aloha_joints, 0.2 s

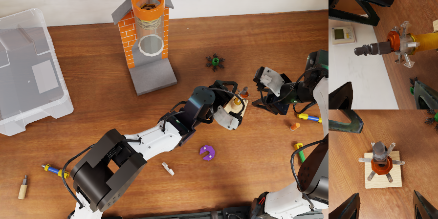R joints -23 98 74 -59 -34 -81, 343 -288 133, 30 49 -82, 86 -51 1, 52. L joints -51 116 69 29 4 92, 363 -198 144, 55 -77 -33, -19 26 -95, 60. Camera 23 29 893, 37 -3 -93, -8 -100 0
[-0.883, 2.023, 1.197, 0.512, 0.065, 1.608, 0.60, -0.406, 1.708, 1.284, -1.038, -0.598, -1.415, 0.53]

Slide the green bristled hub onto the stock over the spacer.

[-0.883, 2.023, 1.197, 0.512, 0.065, 1.608, 0.61, -0.406, 1.708, 1.284, -1.038, -0.598, -1.414, 0.13]
